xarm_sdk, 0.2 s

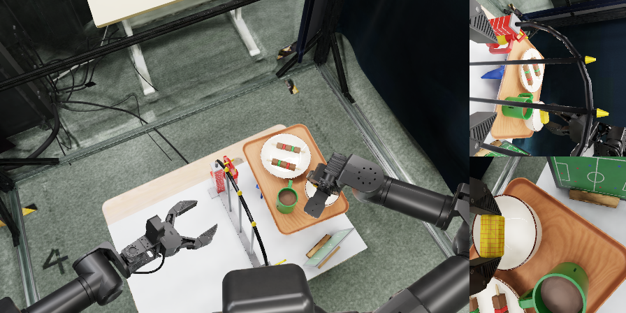R 444 -274 197, 21 -16 -96, 62 79 1, 56. L 365 105 276, 52 -78 -35, -83 -56 0, 90. Camera 17 39 1359, 44 -3 -90, -11 -99 -2
right.set_servo_cartesian([443.7, -273.6, 196.6, 179.6, 15.2, 141.8])
right.set_gripper_position(442)
left.set_servo_cartesian([364.8, 104.8, 276.3, 179.3, -69.3, -55.3])
left.set_gripper_position(707)

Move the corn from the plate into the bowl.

right.set_servo_cartesian([440.0, -276.4, 191.0, 179.5, 15.2, 140.8])
right.set_gripper_position(119)
left.set_servo_cartesian([364.6, 105.0, 276.2, 179.4, -69.3, -55.3])
left.set_gripper_position(708)
